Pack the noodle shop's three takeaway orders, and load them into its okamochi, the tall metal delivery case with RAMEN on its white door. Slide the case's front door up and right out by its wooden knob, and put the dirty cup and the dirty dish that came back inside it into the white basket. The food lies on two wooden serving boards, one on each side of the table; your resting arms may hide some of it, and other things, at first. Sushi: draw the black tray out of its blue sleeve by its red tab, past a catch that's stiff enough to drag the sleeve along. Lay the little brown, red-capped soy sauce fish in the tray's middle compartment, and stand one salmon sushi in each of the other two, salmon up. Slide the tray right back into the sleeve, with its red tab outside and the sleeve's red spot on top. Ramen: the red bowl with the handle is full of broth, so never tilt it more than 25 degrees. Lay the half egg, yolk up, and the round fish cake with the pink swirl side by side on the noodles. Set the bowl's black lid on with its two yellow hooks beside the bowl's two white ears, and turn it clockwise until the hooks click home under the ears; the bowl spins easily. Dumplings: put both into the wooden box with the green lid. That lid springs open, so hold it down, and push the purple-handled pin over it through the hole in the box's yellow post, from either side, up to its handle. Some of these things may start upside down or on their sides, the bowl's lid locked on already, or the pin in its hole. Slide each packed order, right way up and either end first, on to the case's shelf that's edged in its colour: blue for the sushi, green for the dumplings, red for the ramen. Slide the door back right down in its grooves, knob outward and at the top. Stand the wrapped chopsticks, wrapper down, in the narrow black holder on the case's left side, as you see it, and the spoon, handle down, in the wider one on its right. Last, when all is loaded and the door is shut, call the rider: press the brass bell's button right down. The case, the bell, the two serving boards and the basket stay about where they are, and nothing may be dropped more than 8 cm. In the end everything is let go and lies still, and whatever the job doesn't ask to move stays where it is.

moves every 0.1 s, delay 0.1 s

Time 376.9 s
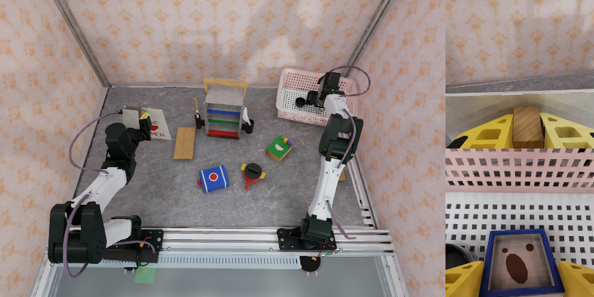C560 R613724443515576563597500477056 L431679389513516598599500487018

R500498500
R500498500
R500498500
R500498500
R500498500
R500498500
R500498500501500500516
R501498500501500500516
R500498500500500500511
R500497500
R500496500
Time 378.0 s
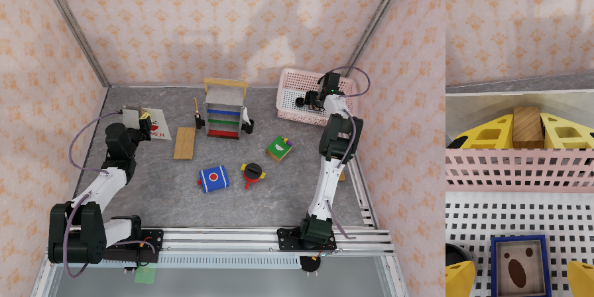C560 R613725443515576563597500477072 L431679389513516598599500487018

R500496500
R500492497
R499487493498500501500
R498476489
R497466485
R497452482498500501500
R496441481498501501500
R496431484499500500500
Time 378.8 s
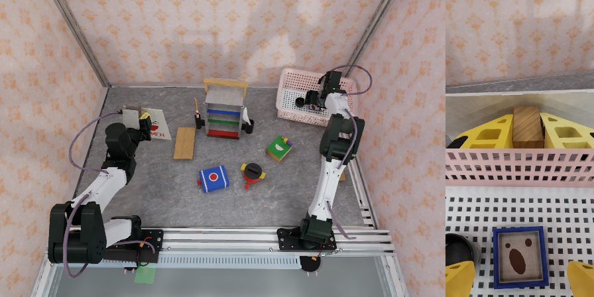C560 R612719440514579560597500477072 L431679389513516598599500487018

R497424488
R489421485503494500500
R480423479504489499500
R470444467503483499521
R464462462502479499521
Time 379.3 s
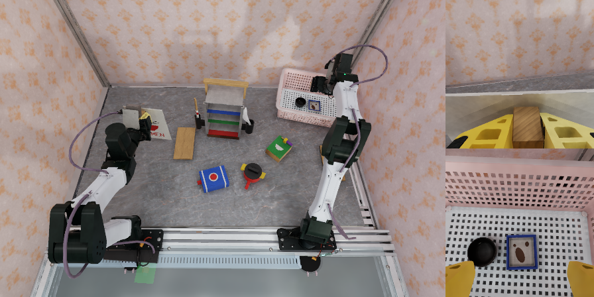C560 R610694437511574566599499484082 L431679389513516598599500487018

R465482464500480500511
R466489470502480500500
R465491472503480500500
R464490469503480500500
R461483470505479500500
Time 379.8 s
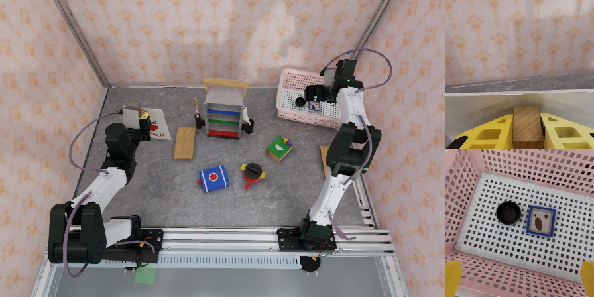C560 R600695421497579562600501505092 L431679389513516598599500487018

R459479470506478500500
R459481470505478500500
R459485468504478500500
R459489466504478501500
R460491466503478501500
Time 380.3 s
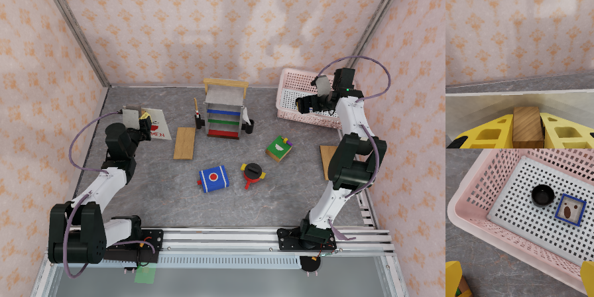C560 R589693408483578561596500527092 L431679389513516598599500487018

R460491465503478501500
R459490464503477501500
R460492463501478501500
R459493460501478502500
R459495457499478502500
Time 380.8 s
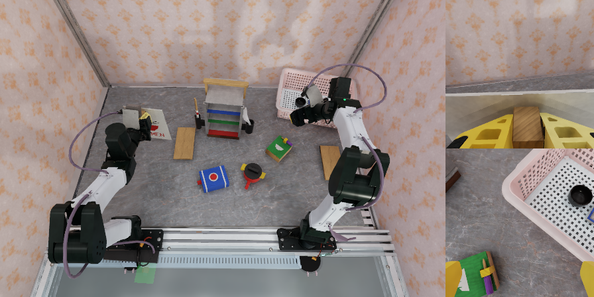C560 R578691398470576558587497549092 L431679389513516598599500487018

R461498455498479502500
R459498455498478502500
R458500454498477502500
R462502459497479502500
R461505460497478502500
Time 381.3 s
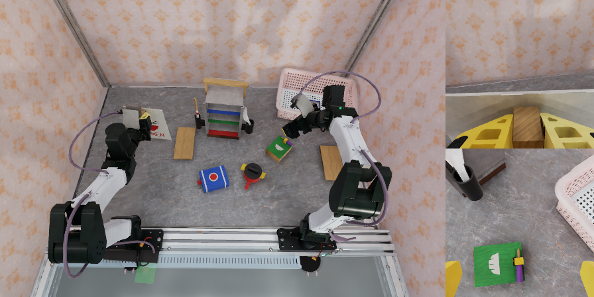C560 R566691385458575551573496568092 L431679389513516598599500487018

R459508460497476502500
R465508465496480502500
R463511466497479503500
R461513467497477503500
R467511471497481503500
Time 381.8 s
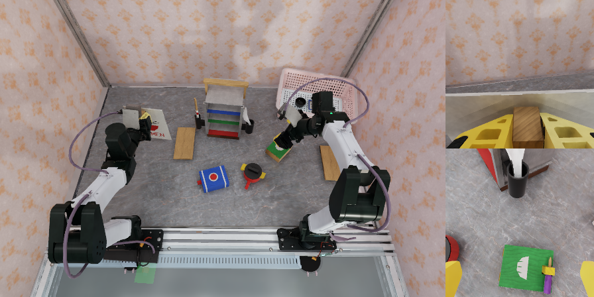C560 R555695377448576539555496583092 L431679389513516598599500487018

R465511472498480502500
R464515471497478502500
R468515474496481502500
R466517473496479503500
R465523472495478502500
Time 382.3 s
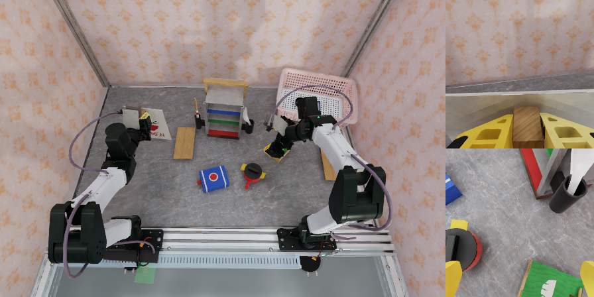C560 R544698372441576528535493593092 L431679389513516598599500487018

R469522474494481502500
R467522474495480502500
R465521474496479502500
R470518476496482502500
R468520474495480502500
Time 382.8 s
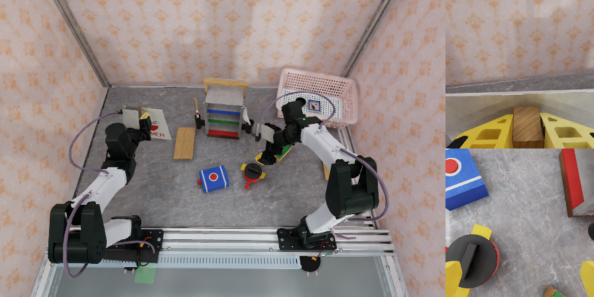C560 R532706365437577512512494599093 L431679389513516598599500487018

R467521473495478502500
R471518476495482502500
R468517475496480503500
R467515477497479503500
R471512479497482503500
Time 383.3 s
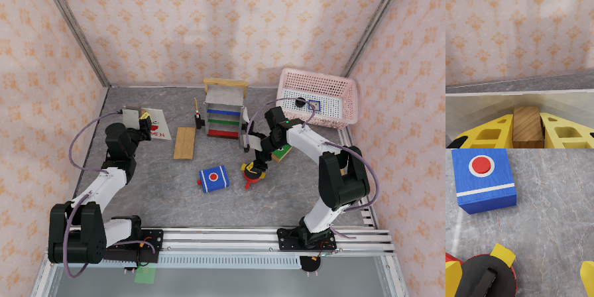C560 R522713359437578496489496599093 L431679389513516598599500487018

R471512481497484503500
R473507486498487503500
R473507487498489503500
R475507488497490503500
R481504489496492503500
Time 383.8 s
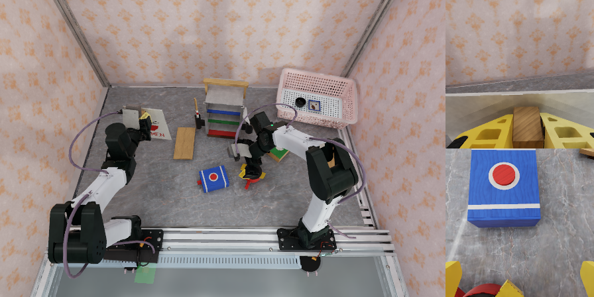C560 R514719355439578487474496596093 L431679389513516598599500487018

R485504490496494502500
R487503489495496502500
R487504487495497502500
R488506487494497501500
R489508486493498501500
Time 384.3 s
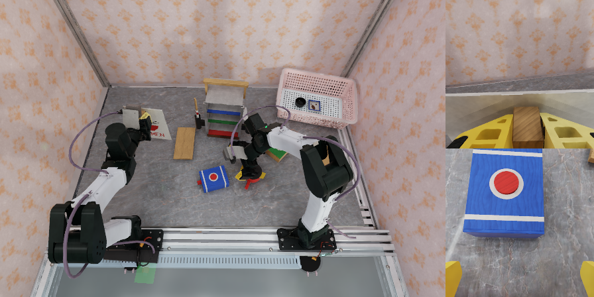C560 R511721355438578486470494595093 L431679389513516598599500487018

R491510484492498500500
R492508485492499500500
R494506485492499500500
R496506485492500500500
R497505485492500499500
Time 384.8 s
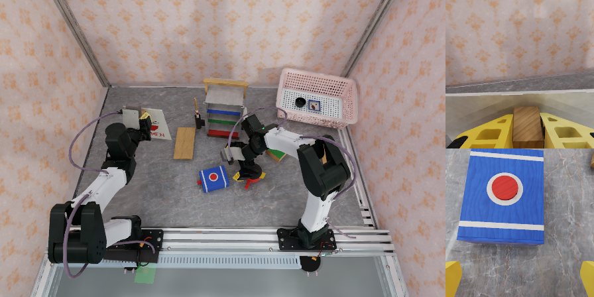C560 R509722355438577485469493595093 L431679389513516598599500487018

R497505484491500499500
R498506484491499499500
R499505485492499499500
R501504489494500499500
R502502491495500499500
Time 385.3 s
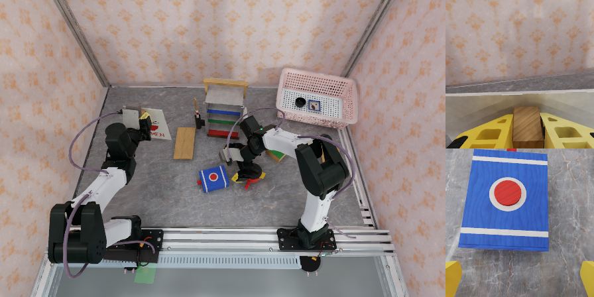C560 R508723353438576482468496595093 L431679389513516598599500487018

R502501493496500499500
R502500495
R502500497
R501500498
hold
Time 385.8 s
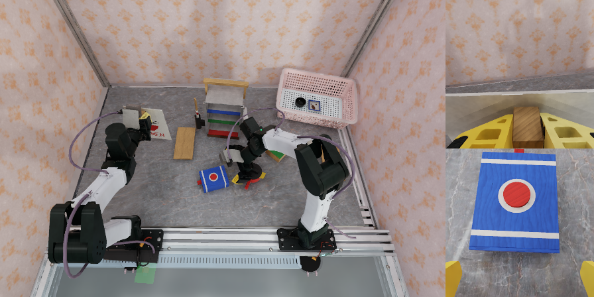C560 R508723351439576480469500595093 L431679389513516598599500487018

hold
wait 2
R494504502502503501500
R488507503503505502500
R485511502503505502500
R484510505505505503500
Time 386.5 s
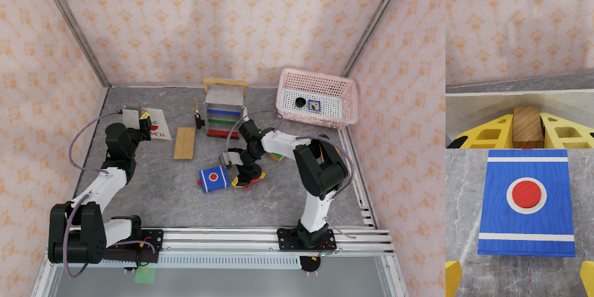C560 R507726348439576478470504595093 L431679389513516598599500487018

R485509508506504503500
R488509509506504502500
R490508509505503501500
R492508509505502501500
R493508508505501500500
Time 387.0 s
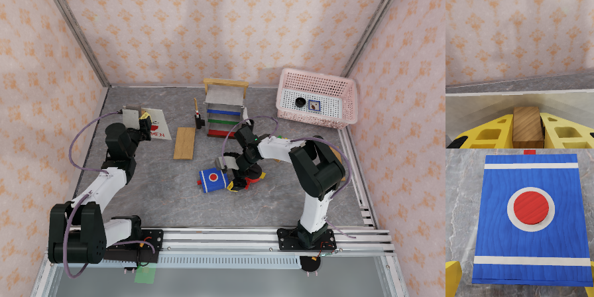C560 R503729346438575479472504596093 L431679389513516598599500487018

R494509507505501500500
R494509506505501500500
R495507507505501500500
R496506508505501500500
R497504509505501500500
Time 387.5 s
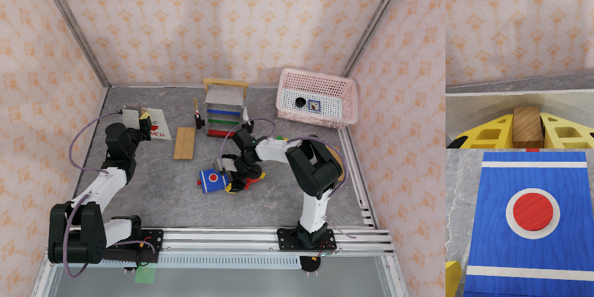C560 R502731345438575478472504596093 L431679389513516598599500487018

R498503509505501500500
R498503509505501500500
R498503509505501500500
R498502509505501500500
R498501507504501500500
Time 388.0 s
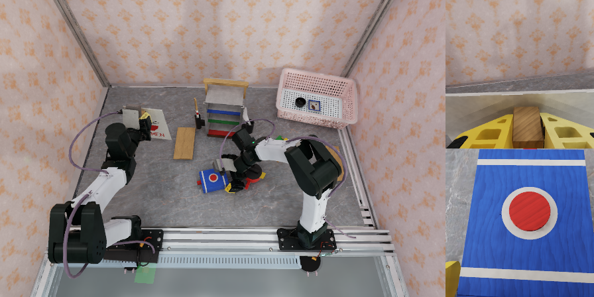C560 R502732347438576480472502596093 L431679389513516598599500487018

R499500504
R500500502
hold
hold
hold
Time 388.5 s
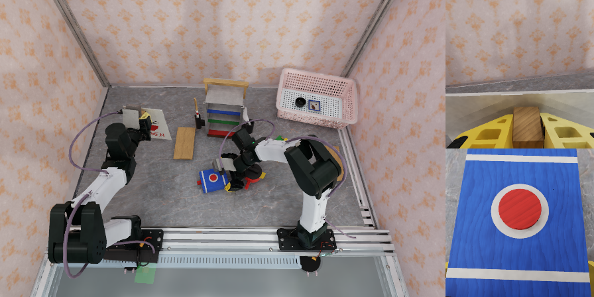C560 R501732348438576482473500596093 L431679389513516598599500487018

R500499500500500500492
R500499500500500500492
R500499500500500500484
R500499500500500500484
R500499500500500500484
R500499500500500500484
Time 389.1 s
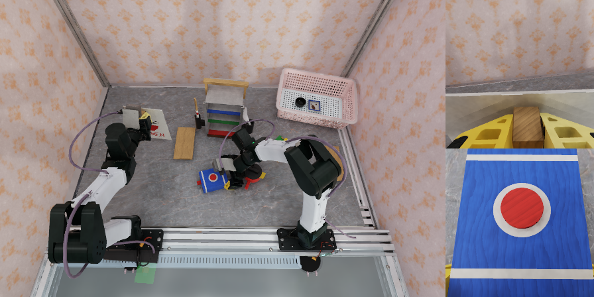C560 R501732348438576482473500596078 L431679389513516598599500487018

R500499500500500500492
R500499500500500500492
R501494498498500499492
R503488497497500498490
R501477501498504499490
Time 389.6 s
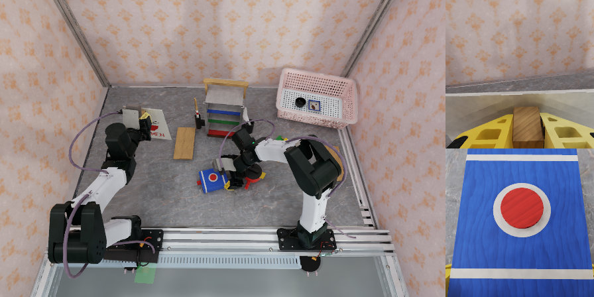C560 R502732348438576482473500596078 L431679389513516598599500487018

R498465505499507500490
R496460511501514502490
R492456516504521504490
R491458517505525505490
R492464515505527506490
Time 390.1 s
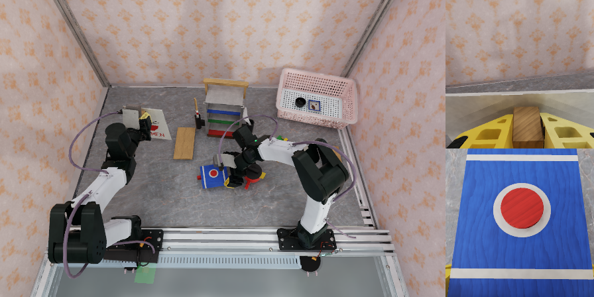C560 R502724349438578492490502599078 L431679389513516598599500487018

R493470514504528506490
R493471517505529506490
R492469519506530507490
R492466521508530508490
R493464522509530508490
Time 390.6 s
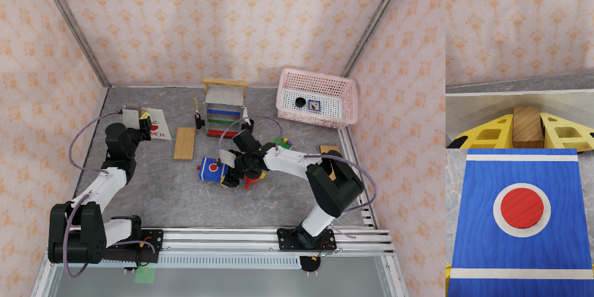C560 R502720349440579512522502597078 L431679389513516598599500487018

R493464523509530508490
R493463524509531509490
R494462524510531509490
R496462523510531509490
R497461523510531508490
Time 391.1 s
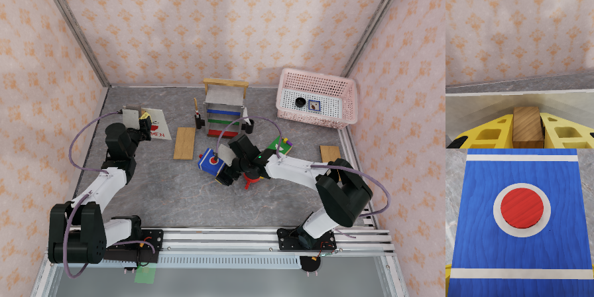C560 R502716352448579532552499585078 L431679389513516598599500487018

R497460523511532509490
R497459524511532509490
R496455524511532509490
R496451525512533509490
R497451524512533509490
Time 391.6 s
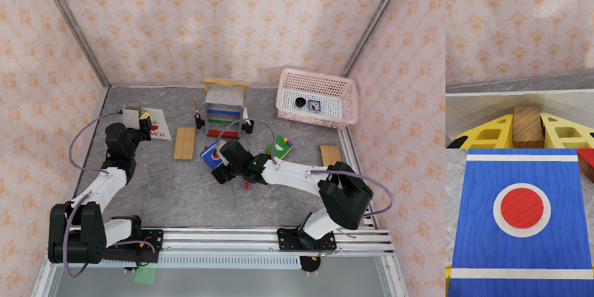C560 R501711354462577551577496564078 L431679389513516598599500487018

R499456522510533507490
R503462520509533505490
R504467519508533504490
R506471517508533503490
R507471516508533502490
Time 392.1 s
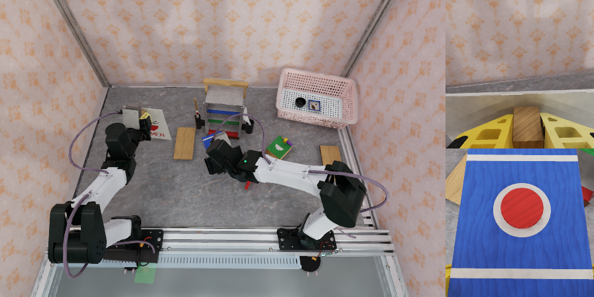C560 R500702357479573565594497535078 L431679389513516598599500487018

R508469515508532502490
R509468514508532502490
R507468516509531502490
R504468517509530501490
R505473523508522500490
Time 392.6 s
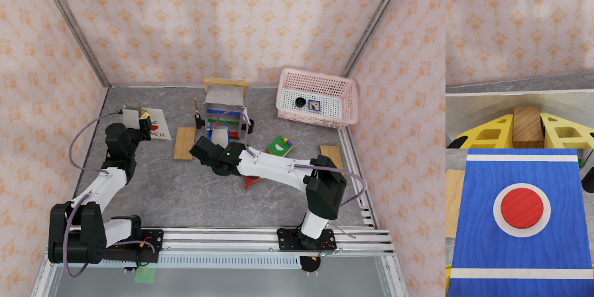C560 R497695361499571570600500502078 L431679389513516598599500487018

R508478525508515499490
R511482525507510498490
R510483526507508498490
R509483524507507499490
R509483522507506499490
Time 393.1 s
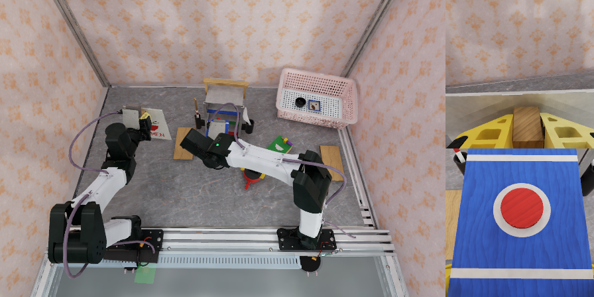C560 R496694365505571570600501492078 L431679389513516598599500487018

R509483520507505498490
R508484522507505498490
R508484522507505498490
R508485523507504498490
R508484521507504498490
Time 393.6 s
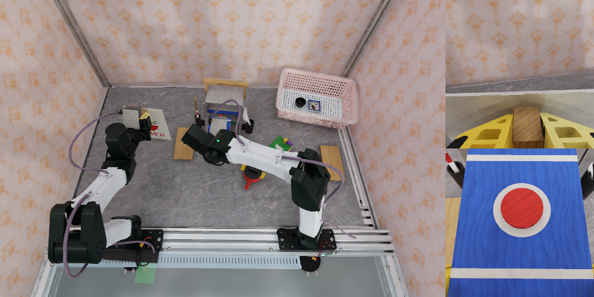C560 R498694368507571570599501490078 L431679389513516598599500487018

R506484519507503498490
R504483517507503499490
R503483515507502499490
R503483515507502499490
R503483515507502499490
R503483515507502499490
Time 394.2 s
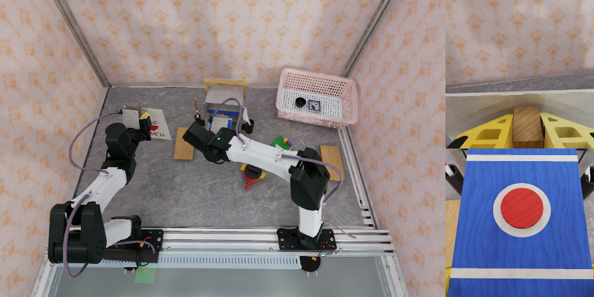C560 R498693370507571570599500489078 L431679389513516598599500487018

R503485513507503499490
R503489509506502499490
R502495505504501499490
R500498503
hold
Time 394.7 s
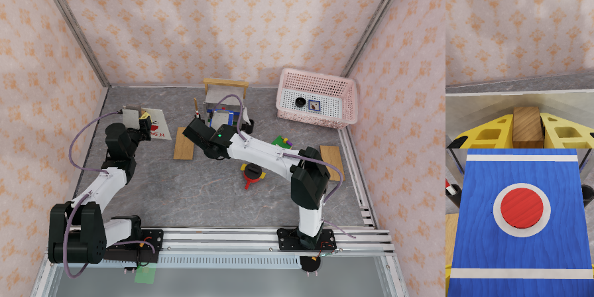C560 R499690373509566574599500488078 L431679389513516598599500487018

hold
hold
hold
hold
R501502499
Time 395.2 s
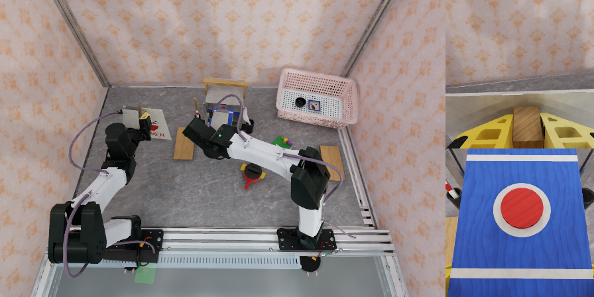C560 R499689373509566575599501487078 L431679389513516598599500487018

R501502499
R501502499
R501502499
R500502502
R500503505499498500490
R500503510
R500503512
R498505508
R496507505499497501490
R495508503499497501490
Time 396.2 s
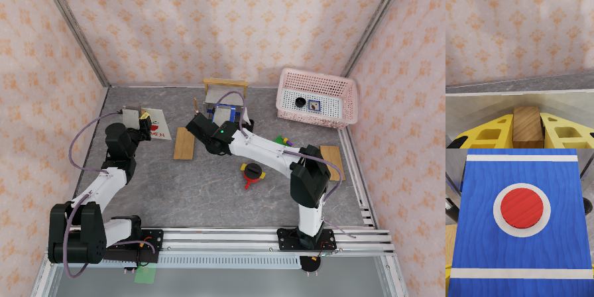C560 R501689378510565576599499487078 L431679389513516598599500487018

R495508502498497502490
R497510500497498501490
R498513499497498501490
R499515499497498500490
R499514498497498500490
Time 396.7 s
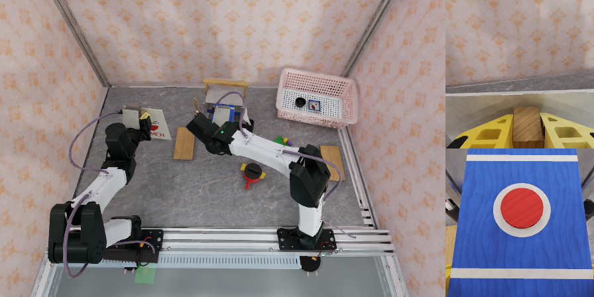C560 R501691379510565576599500488078 L431679389513516598599500487018

R497510498497498501490
R496507498498498501490
R496507497498498501490
R496507497497498501490
R497507497497498501490
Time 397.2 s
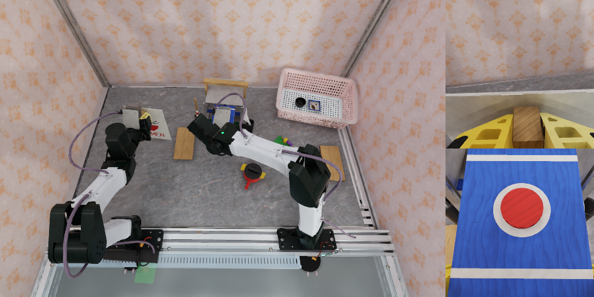C560 R501692379510565576599500488078 L431679389513516598599500487018

R497505497
R498504498
R499503498
R499503498
R499503498
R499503498
R499503498
R499503498
R499503499
R499503499
R499502498
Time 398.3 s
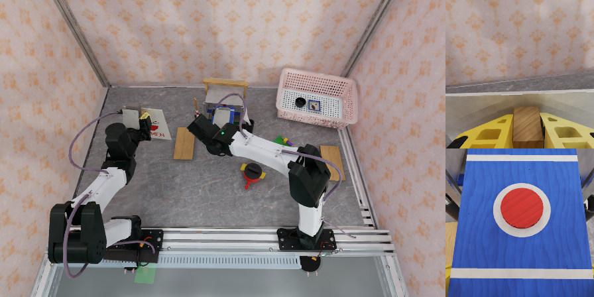C560 R500693379509565575599500489078 L431679389513516598599500487018

R499503498
R500503500498499499490
R500503502498499499490
R502502504494499498490
R504501507491499498490
R504497511487499498490
R505494513485499498490
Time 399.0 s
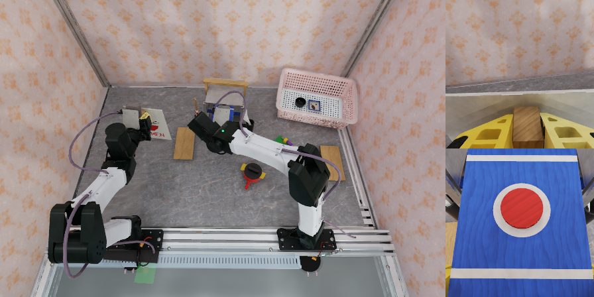C560 R500691381507568573599501490078 L431679389513516598599500487018

R506494517487499498490
R507495518490500497490
R508497513493500496490
R509498513496501496490
R509499512498501496490
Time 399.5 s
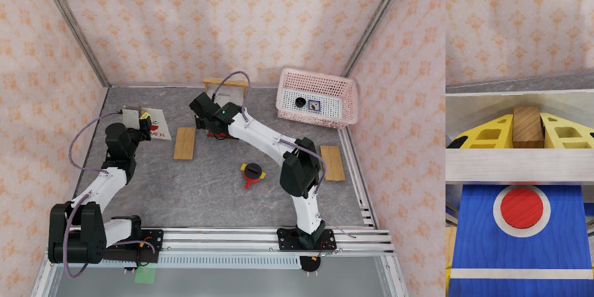C560 R499689388504576565600503491078 L431679389513516598599500487018

R509498513499501496490
R509498514499502497490
R509498512499502497490
R509498511500503497490
R509499511500503496490
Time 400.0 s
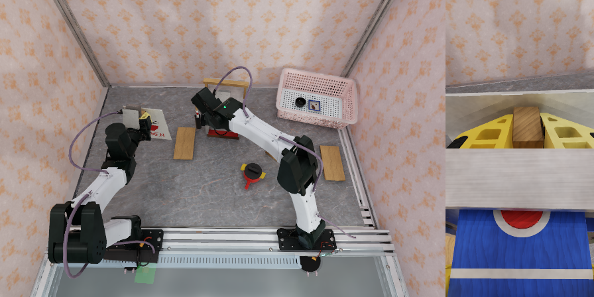C560 R499689392503576565600503492078 L431679389513516598599500487018

R509498512500503497490
R510499512500503497490
R510499508500503496490
R509499506500503496490
R509499505500503497490
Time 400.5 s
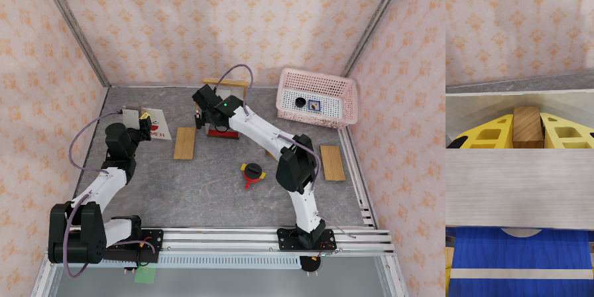C560 R500689394503576565600503492078 L431679389513516598599500487018

R509499505500503497490
R509499504500503496490
R509499504500503496490
R508499502500503497490
R507499500500502497490
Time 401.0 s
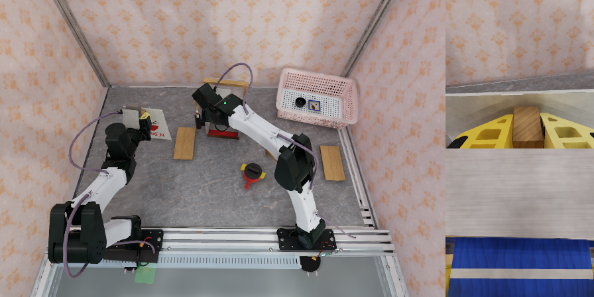C560 R500689395504576565600502491078 L431679389513516598599500487018

R506498500
R505498500
R503498500
R501498500
R500498500
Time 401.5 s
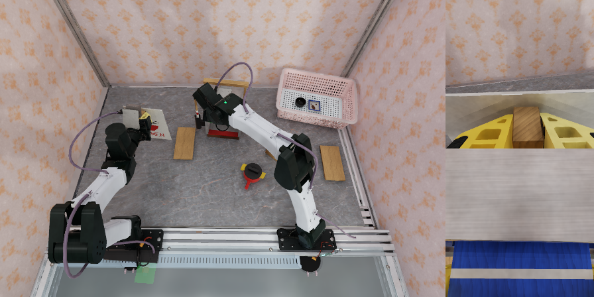C560 R502689395507576564599500490078 L431679389513516598599500487018

R500498500
R500498500
R499498500
R499498500
R499498500
R499498500
hold
R499498500
R499498500500500501516
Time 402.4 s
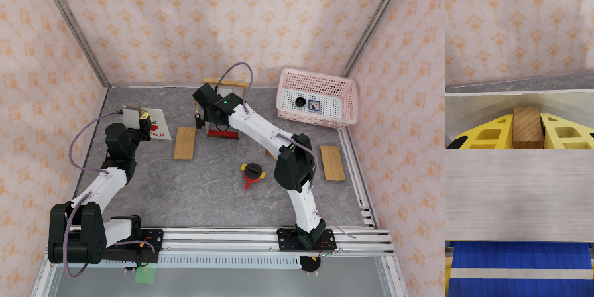C560 R502689395507576564599499489078 L431679389513516598599500487018

R499498500500500501516
R499499500501500501511
R498499501
R498499500
R498499500
R497499497
R496498493501500502500
R495499485
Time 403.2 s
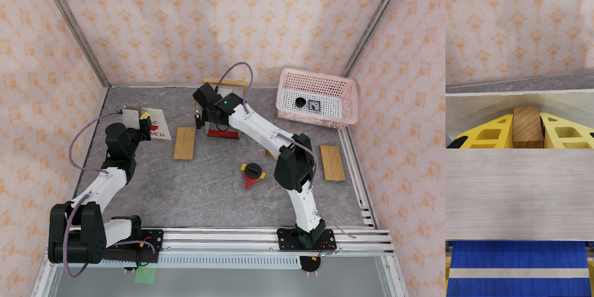C560 R503689395508576564599499488093 L431679389513516598599500487018

R496498478
R493494474
R491485475504498503500
R491475488511499505500
R493472501517501506500
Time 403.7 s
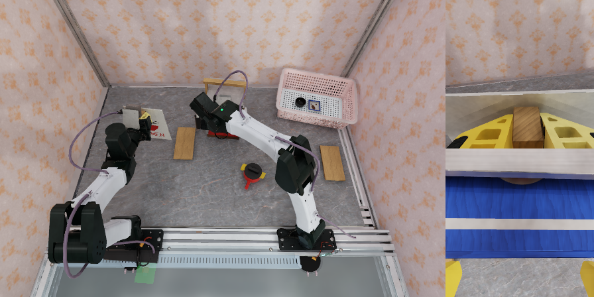C560 R501693388510577563599496489093 L431679389513516598599500487018

R495475504522501505500
R494478503526501503500
R494482498521500502500
R492481498517498503500
R494481498513498503500
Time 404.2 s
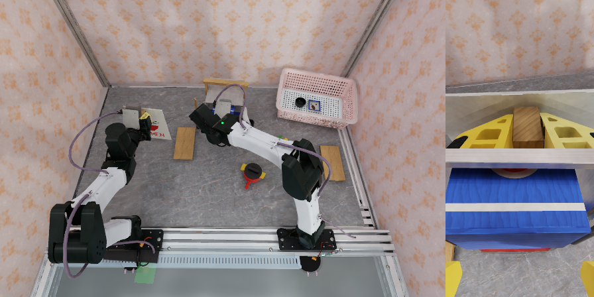C560 R502693388512564576599498486093 L431679389513516598599500487018

R498483497510498502500
R497484495508497501500
R496484495506497501500
R495484495505497502500
R495484496505497502500
